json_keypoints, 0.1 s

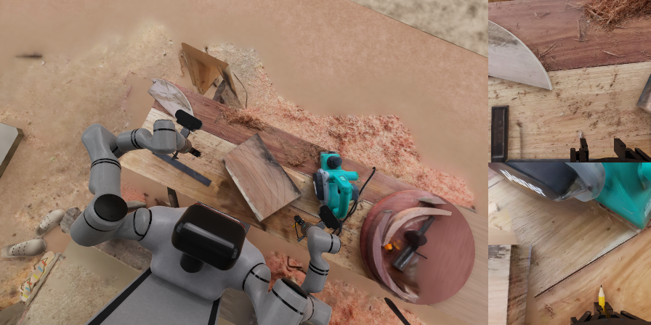R 146 -339 12, -1 0 -100, -50 -87 1, 6. L 238 217 116, 0 0 -100, -10 -99 0, 42. Camera 213 -33 1004, 8 4 -100, 42 -91 0
{"right": {"points": [146.4, -338.1, 132.0, 152.0, -327.3, 11.9, 139.1, -349.7, 12.1]}, "left": {"points": [237.9, 217.4, 236.0, 234.7, 186.7, 115.9, 241.1, 248.3, 116.0]}}

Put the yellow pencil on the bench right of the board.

{"right": {"points": [146.4, -336.5, 131.2, 150.7, -327.9, 11.1, 140.7, -345.2, 11.2]}, "left": {"points": [238.0, 217.3, 236.0, 234.6, 185.9, 115.9, 241.2, 249.0, 116.0]}}
